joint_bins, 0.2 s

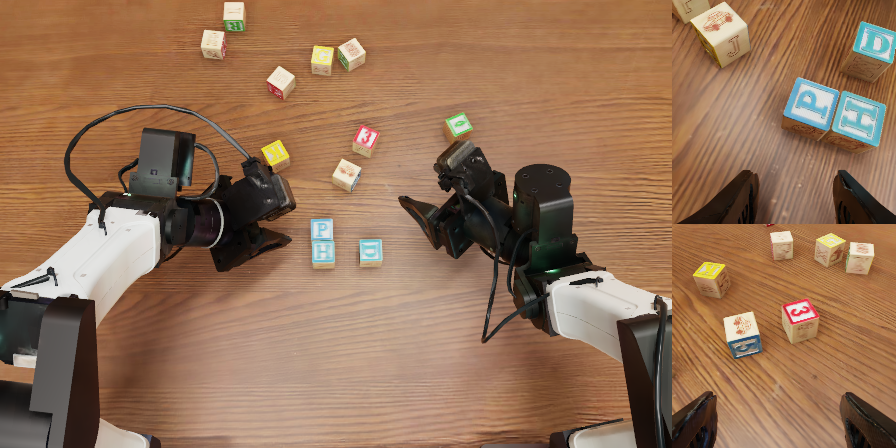R joints 10 92 26 34 -31 -15, 349 -96 80, 62 64 -45, 70 -72 -4, 61. L joints -8 96 46 -19 40 53, 305 94 58, 17 -69 -70, -94 -33 9, 33. Camera 33 25 893, 31 -1 -95, -2 -100 0

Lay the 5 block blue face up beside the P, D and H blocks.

130 145 135 142 116 122 162 136 141 132 113 136 162 85
